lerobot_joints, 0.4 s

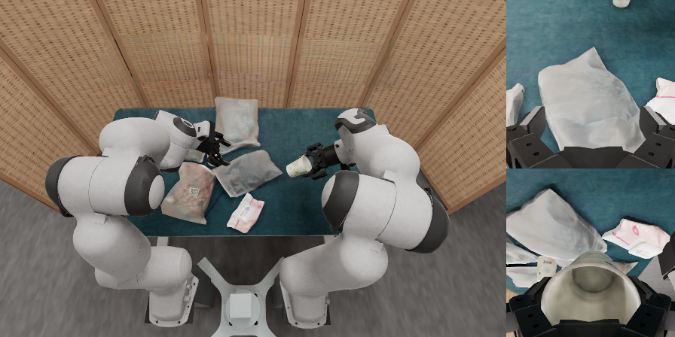R joints 10 -3 -32 -142 46 109 -5, 405 -242 206, -1 76 -65, -100 -2 0, 67. L joints 2 5 -10 -138 -64 129 85, 473 55 178, 1 -72 -70, -100 -2 0, 85. Camera -119 -43 1141, 48 0 -88, 1 -100 1
{"right_j1.pos": 10.5, "right_j2.pos": -3.4, "right_j3.pos": -31.9, "right_j4.pos": -142.5, "right_j5.pos": 46.0, "right_j6.pos": 109.1, "right_j7.pos": -5.1, "right_grip.pos": 79, "left_j1.pos": 2.1, "left_j2.pos": 4.5, "left_j3.pos": -9.9, "left_j4.pos": -138.1, "left_j5.pos": -63.8, "left_j6.pos": 128.9, "left_j7.pos": 84.8, "left_grip.pos": 100}

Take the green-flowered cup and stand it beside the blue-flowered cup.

{"right_j1.pos": 8.2, "right_j2.pos": -9.3, "right_j3.pos": -30.1, "right_j4.pos": -146.4, "right_j5.pos": 29.6, "right_j6.pos": 121.5, "right_j7.pos": 3.4, "right_grip.pos": 79, "left_j1.pos": -1.1, "left_j2.pos": 8.3, "left_j3.pos": -9.3, "left_j4.pos": -133.5, "left_j5.pos": -41.4, "left_j6.pos": 139.5, "left_j7.pos": 66.4, "left_grip.pos": 100}
